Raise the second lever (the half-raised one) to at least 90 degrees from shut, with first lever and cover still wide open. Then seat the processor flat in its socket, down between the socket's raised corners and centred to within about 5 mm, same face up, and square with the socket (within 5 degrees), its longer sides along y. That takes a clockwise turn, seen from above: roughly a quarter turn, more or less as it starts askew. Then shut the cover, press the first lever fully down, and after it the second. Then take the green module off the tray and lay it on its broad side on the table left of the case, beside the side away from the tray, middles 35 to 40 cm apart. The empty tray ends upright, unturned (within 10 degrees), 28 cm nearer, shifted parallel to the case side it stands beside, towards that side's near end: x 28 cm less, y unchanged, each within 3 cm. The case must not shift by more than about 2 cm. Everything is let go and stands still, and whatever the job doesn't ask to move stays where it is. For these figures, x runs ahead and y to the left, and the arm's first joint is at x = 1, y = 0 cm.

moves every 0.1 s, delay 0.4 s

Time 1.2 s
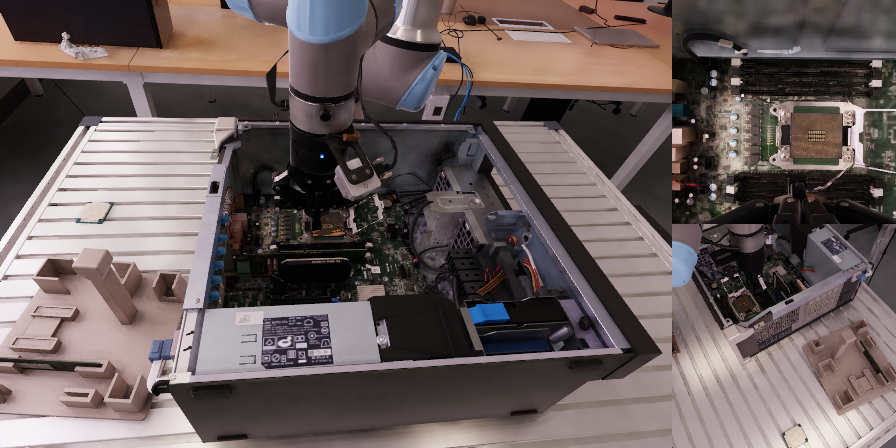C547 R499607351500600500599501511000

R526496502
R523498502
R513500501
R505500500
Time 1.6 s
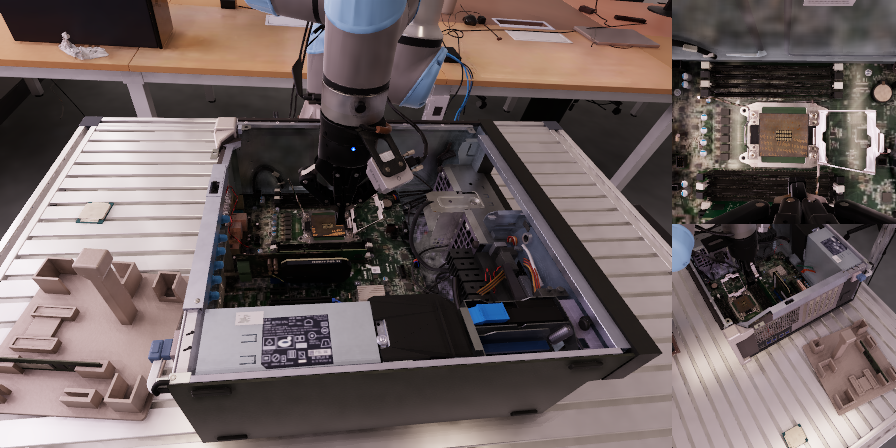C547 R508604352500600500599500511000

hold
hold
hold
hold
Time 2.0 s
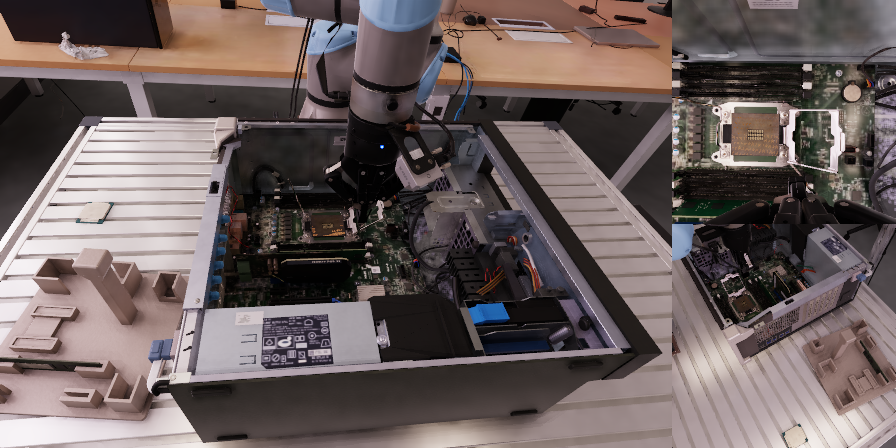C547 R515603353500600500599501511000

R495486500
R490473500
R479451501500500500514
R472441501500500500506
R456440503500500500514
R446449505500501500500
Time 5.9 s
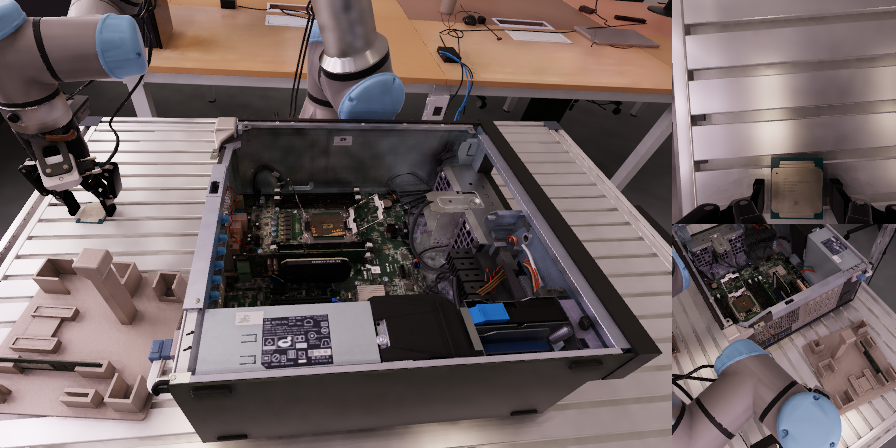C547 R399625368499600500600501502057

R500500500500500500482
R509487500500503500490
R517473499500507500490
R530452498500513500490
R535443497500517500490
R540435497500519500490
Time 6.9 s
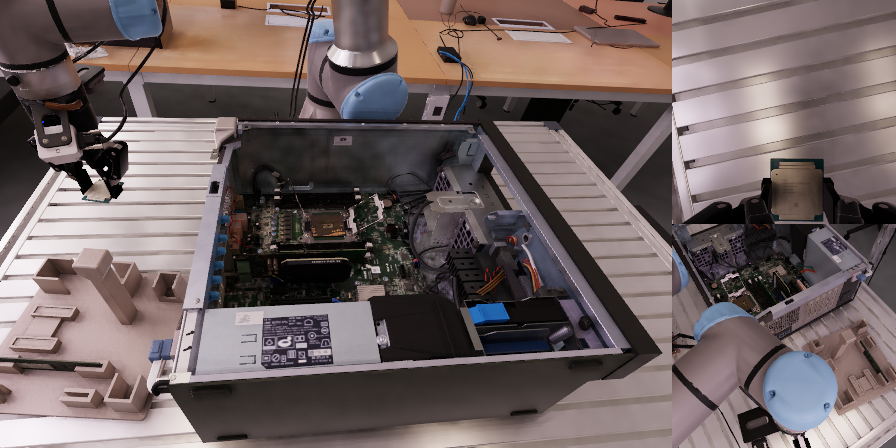C547 R410609368500600500599500485044

R557450495500524501490
R567467494500527501490
R572478495500531501490
R576492495500532500490
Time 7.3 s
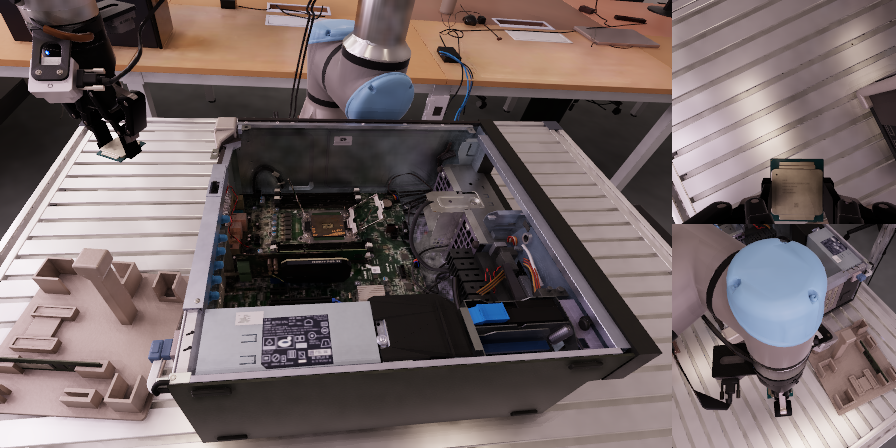C547 R426586367500600500592500462044

R576496495500531500490
R577500495500530500490
R577499495500531500490
R576503495500532500490
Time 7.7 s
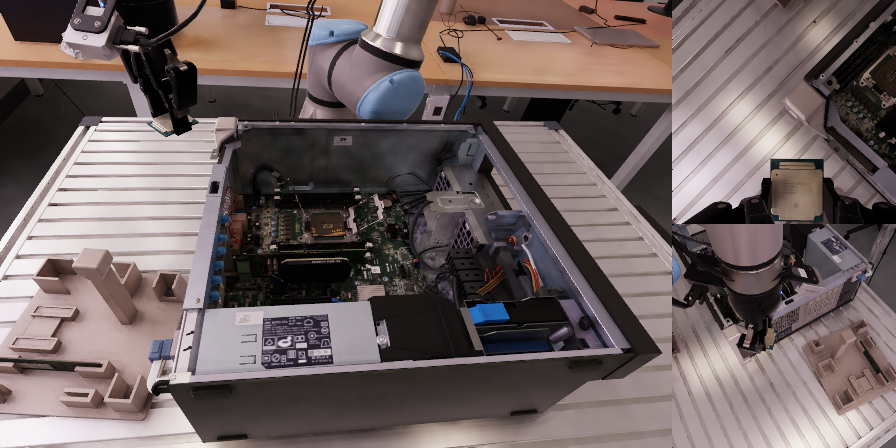C547 R450574365499600500573501432044

R575507495500533500490
R564525496500526500490
R552539496499519500490
R531556499500509500490
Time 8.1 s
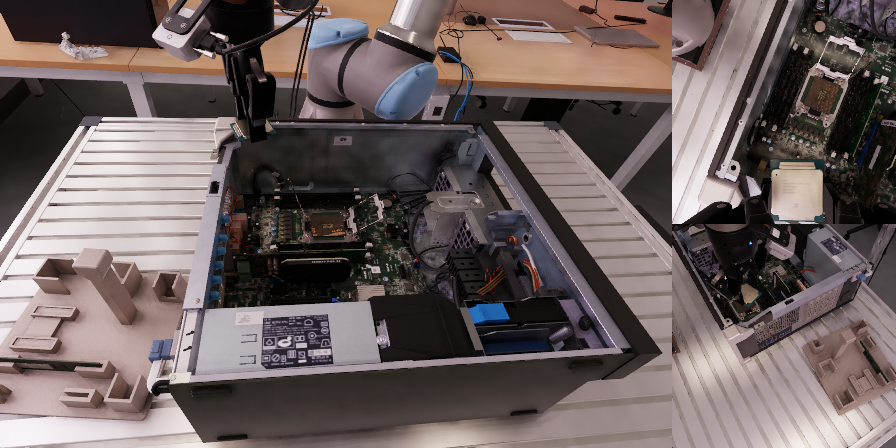C547 R478574363499600501542501409044

R518562500500504500490
R507564501
R505561501
R503547501
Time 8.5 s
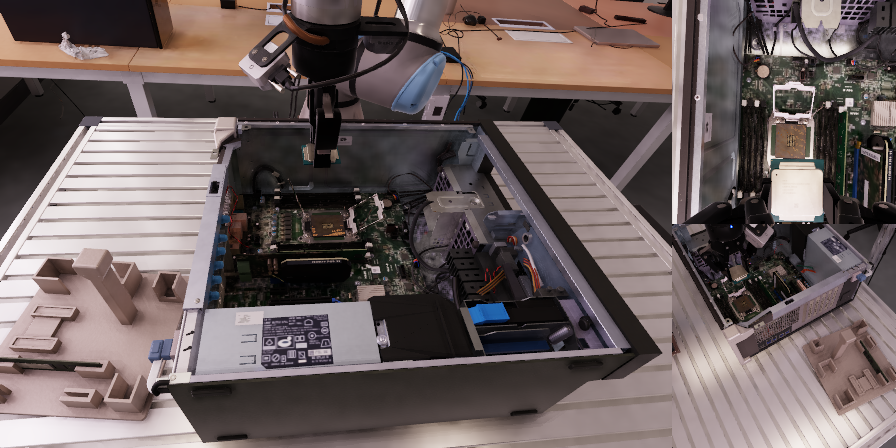C547 R501583361500600500512500401044

R503536501
R502518500
R501508500
hold
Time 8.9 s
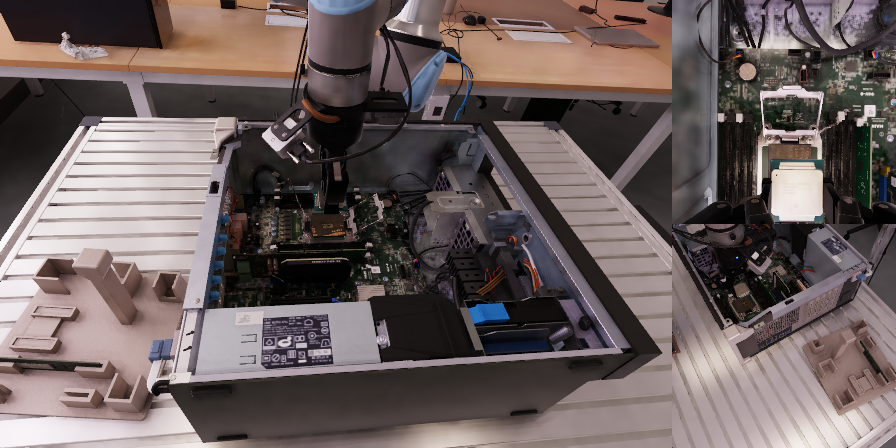C547 R504606361500600500510500401044

hold
R498506502
R496513503
R496516503
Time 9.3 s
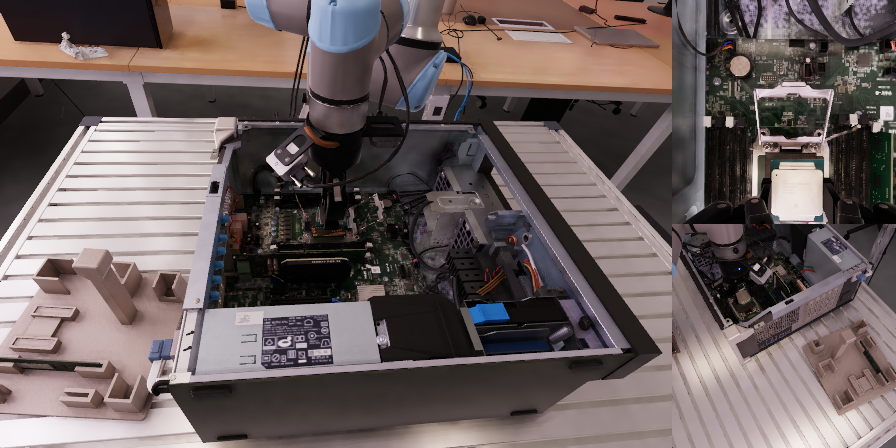C547 R504612361500600500510501401044

R498513501
R500509500
R500507500
R500503501500500500514
R500501501500500500512
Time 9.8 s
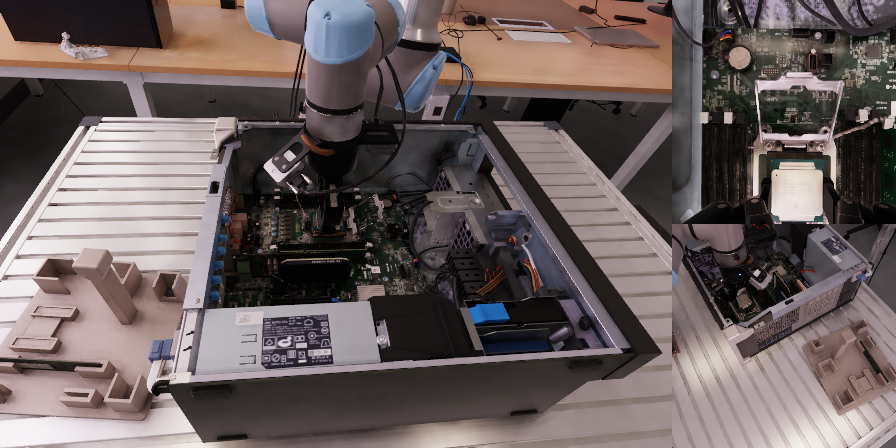C547 R503616362500600500510501401044

R500500501500500500512
R501500500500500500506
hold
hold
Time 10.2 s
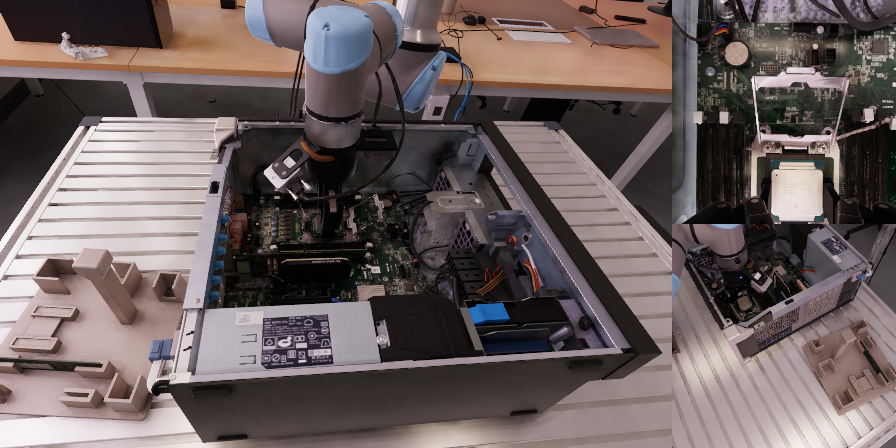C547 R503618362500600500510501401047

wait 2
R500487500500500500495
R500474500500500500495
R503466500500492500490
R508469500500484500495
R517478500500464500491
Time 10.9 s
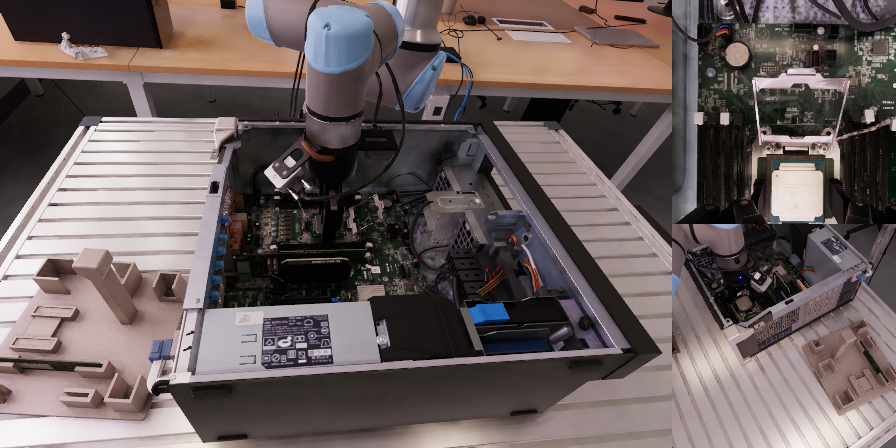C547 R503618362500600501510501401056

R523485501499451500495
R527490502500441500491
R527490502500441500495
R528490501500440500491
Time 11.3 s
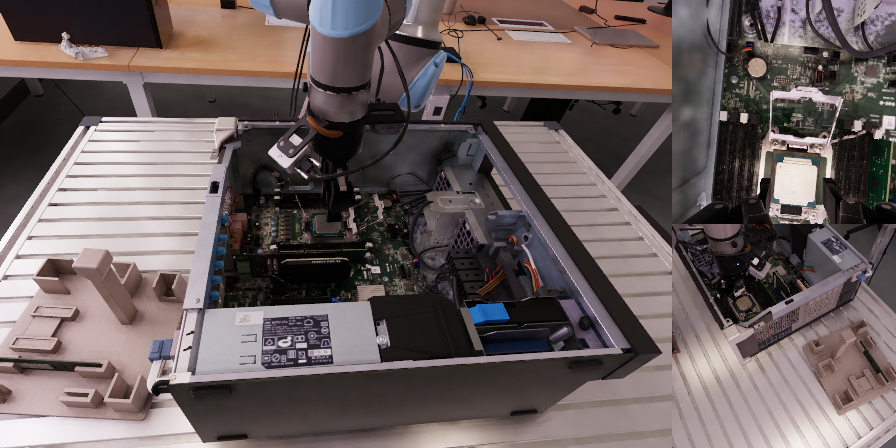C547 R505608362500600501524501403047

R528491502500440500500
R525496501500445500492
R522501501500450500500
R513515500500471500500
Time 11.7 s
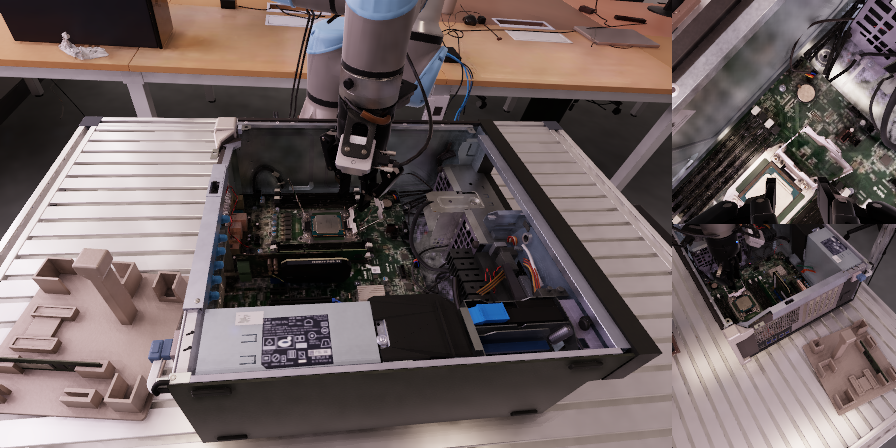C547 R513604363500600500576501435038

R507526501500488500500
R493519500
R484502499
R476488497
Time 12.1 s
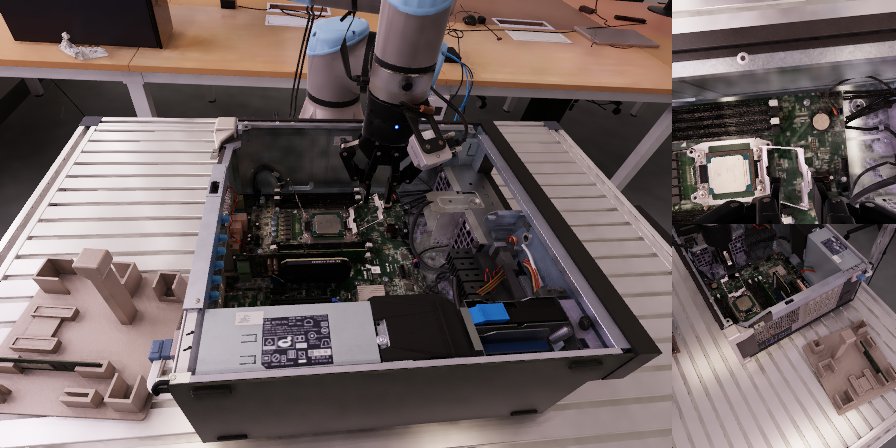C547 R523603363500600500600500505030

R475486497
R473489497
R472493497
R474502497
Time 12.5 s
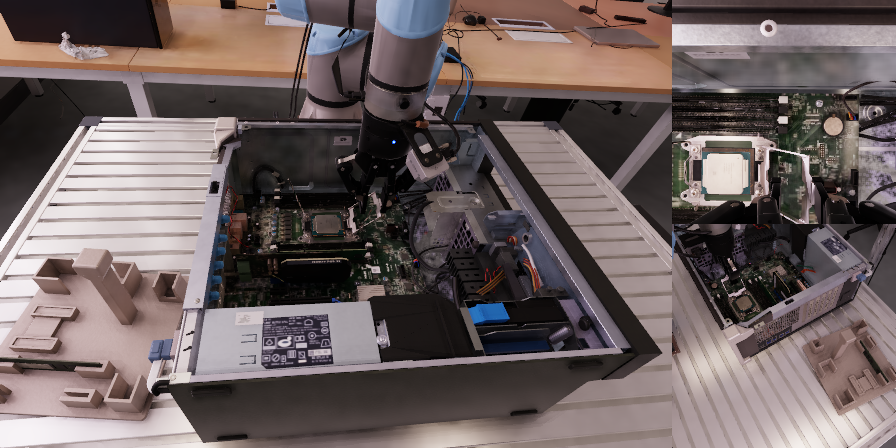C547 R520607363500600500599500510030

R477509497
R480514497
R482515498
R484515499
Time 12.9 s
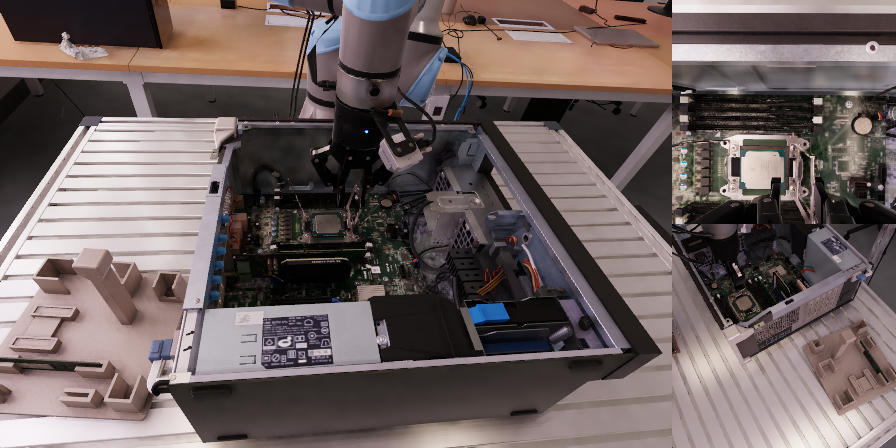C547 R510604362500600500599500510030

R486517499
R486513499
R486509499
R491503500
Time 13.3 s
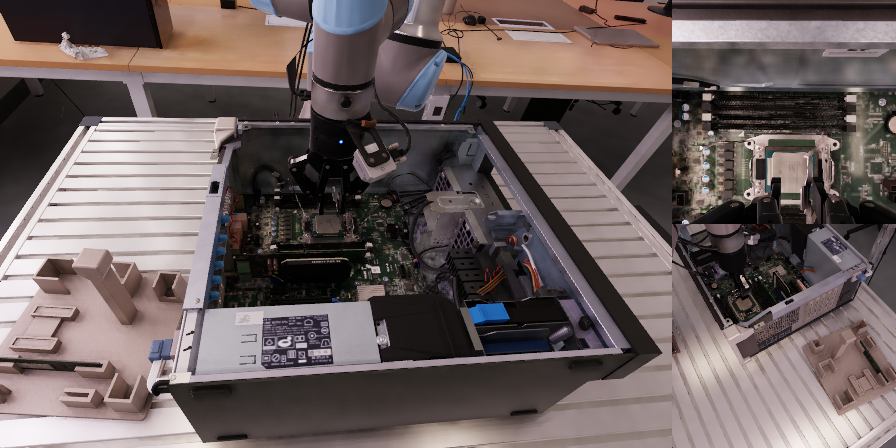C547 R503608361500600500599500510030

R496502500
hold
hold
R487494501503499505488
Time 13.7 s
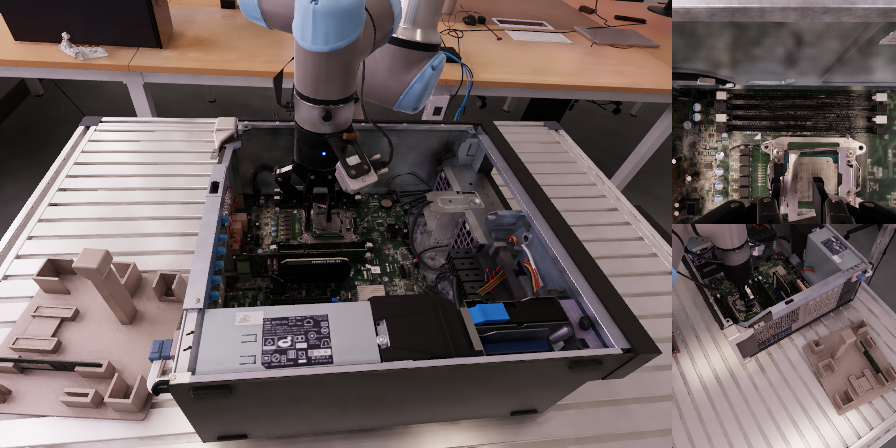C547 R498612360500600500599500510030

R474488503507499511488
R459480506511498517471
R455478509513498520481
R469481519509499513483
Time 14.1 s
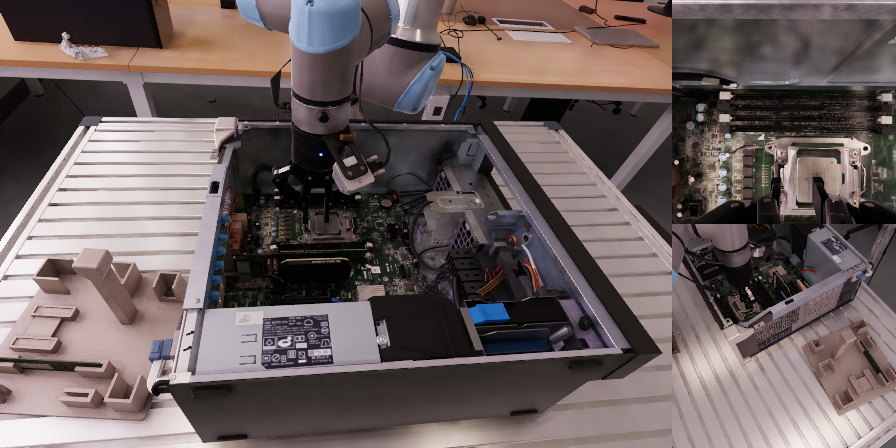C547 R497612360499600500599501510030

R488487528504500505493
R513492524500501496500
R525494513501501493500
R534498504501502489500
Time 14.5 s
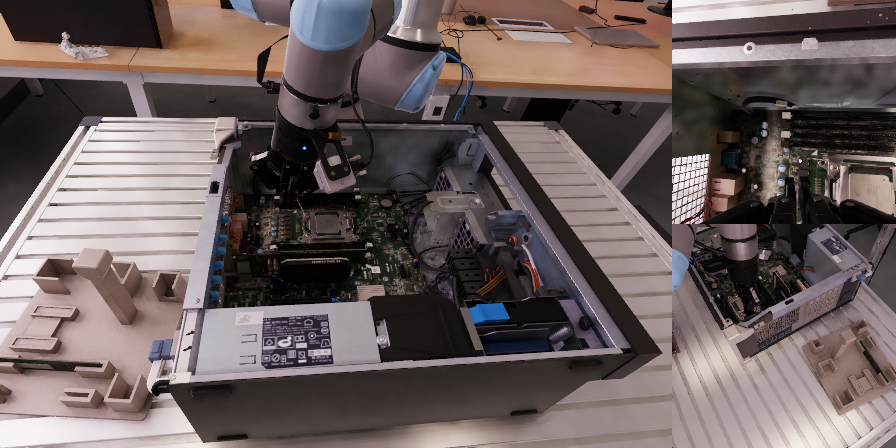C547 R484606363479597513597519514004

R534501503501502488500
R533508503501502488500
R531512503501502490500
R527519503501501494500
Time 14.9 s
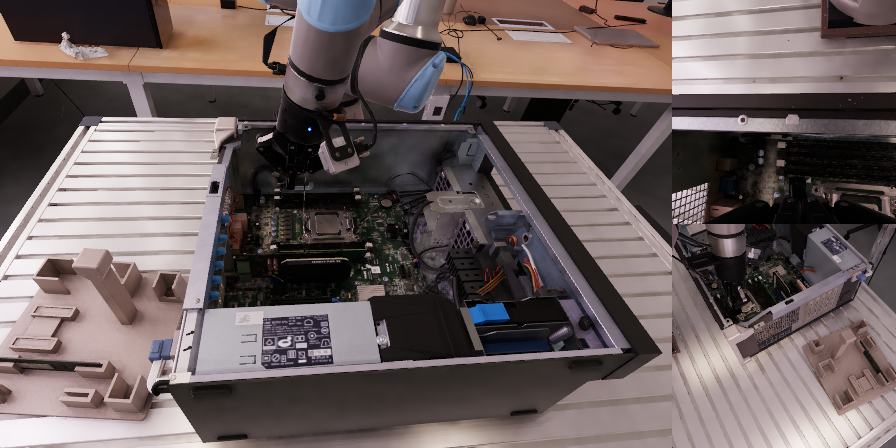C547 R488603370483597516598515513000

R525523503
R519526502
R514525502
R507520502
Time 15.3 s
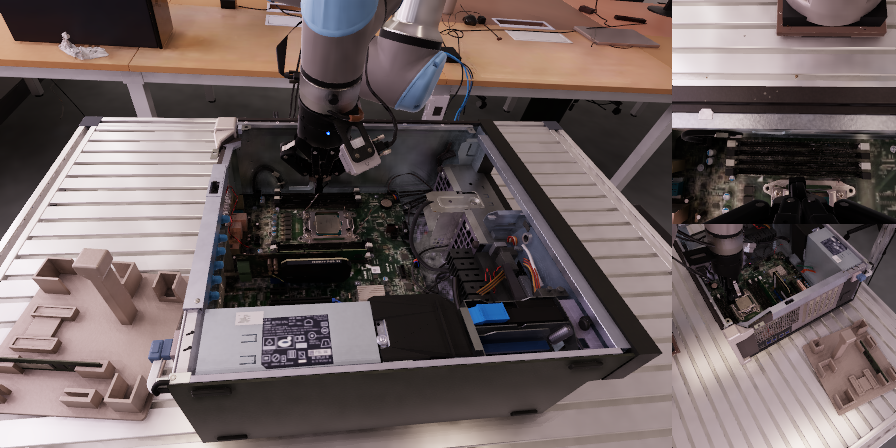C547 R499606371497599517599502511000

R504514501
R501506500
R501503500
hold
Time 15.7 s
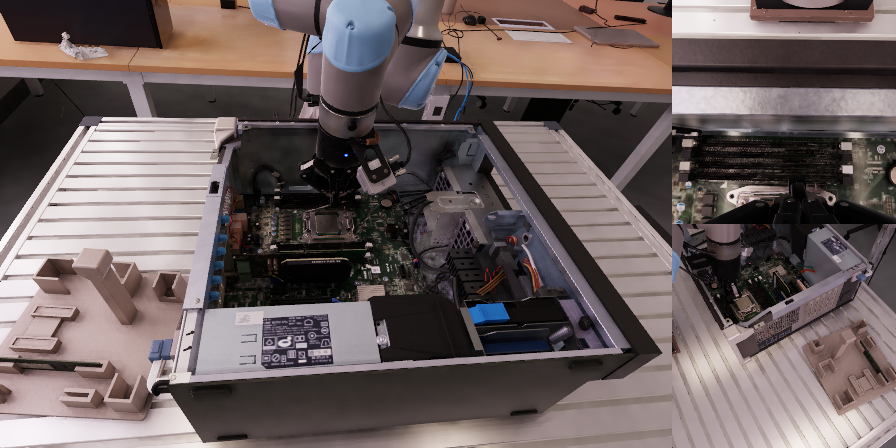C547 R506615372498598517599500511000

hold
hold
hold
hold
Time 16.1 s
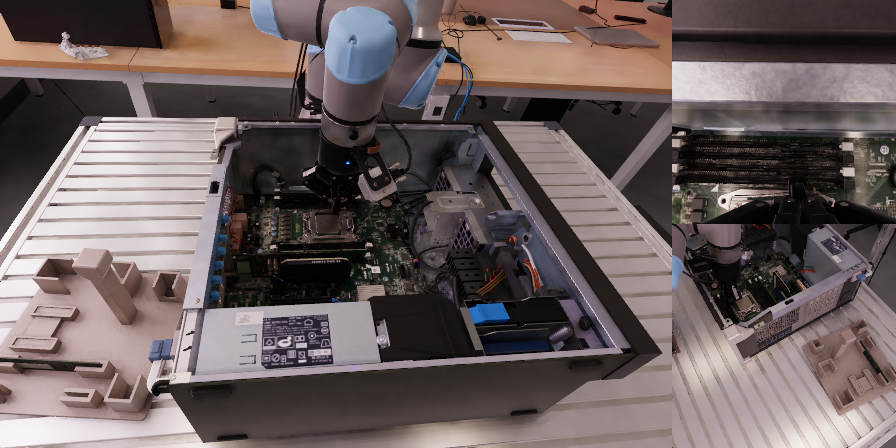C547 R506617372498598517599500511000

hold
hold
R500499500
R500498501
R500497501
R500497500
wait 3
R505489495498500500500
R510479492497500500500
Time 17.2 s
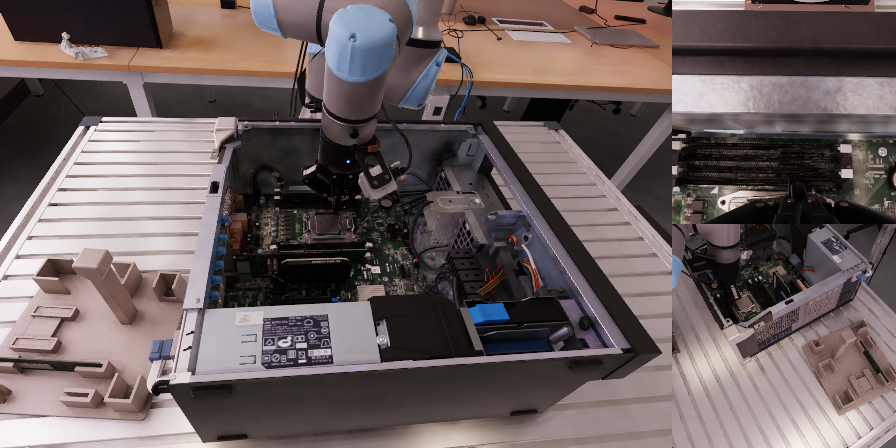C547 R506616372498598517599500511000

R527474481487500499500
R539477473479500498500
R543481467476500497500
R537484467480500498500
R519488468489500499500
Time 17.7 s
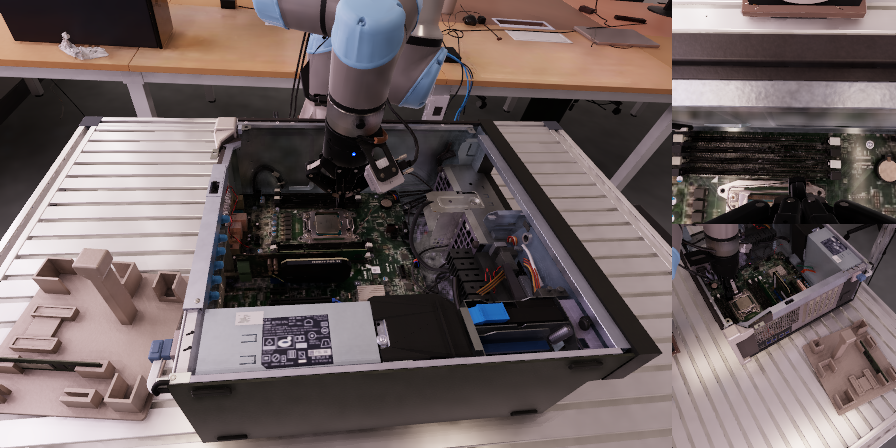C547 R509612370498599514599500511000

R505491468495500500500
R484494478
R474496489
R467500497
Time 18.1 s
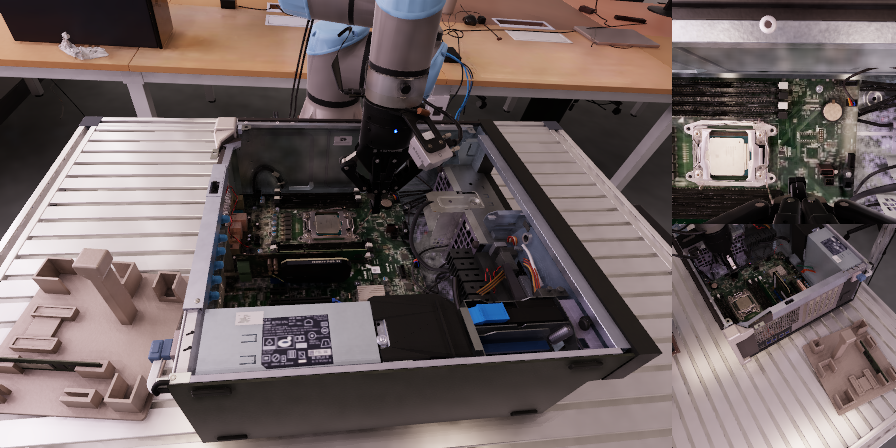C547 R523605359501599488599501511000

R468503497
R469510497
R471514497
R474521498
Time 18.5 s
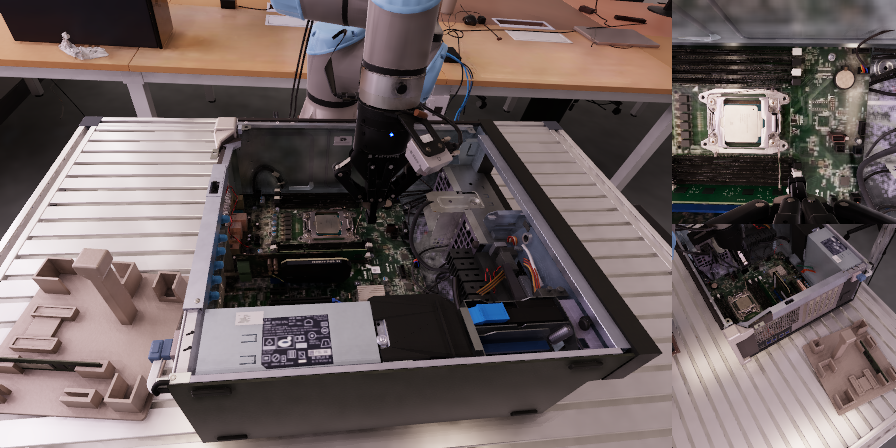C547 R517603351501599485599501511000

R477524498
R483526499
R488525500
R494519500
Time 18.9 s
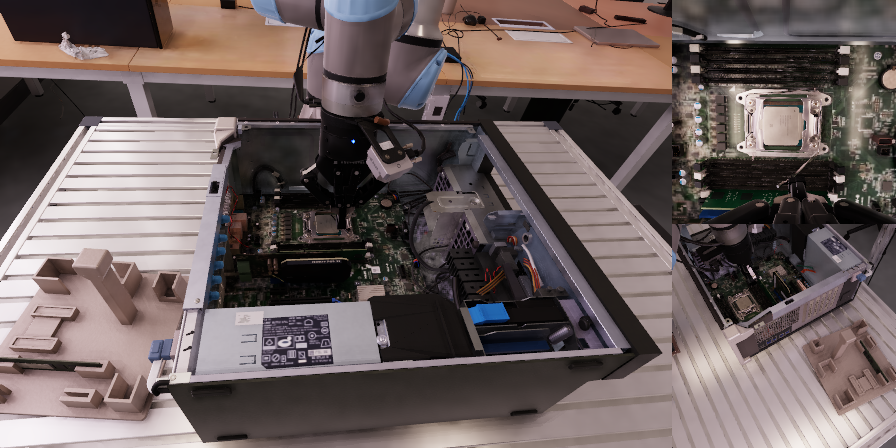C547 R506606350500599485599501511000

R497513500
R500506500
R500503501
hold
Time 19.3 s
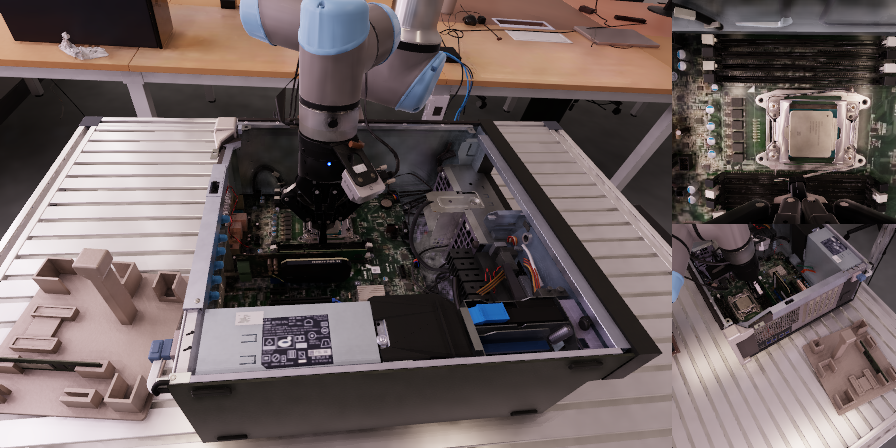C547 R500615350500599485599501511000

hold
hold
hold
R500501500
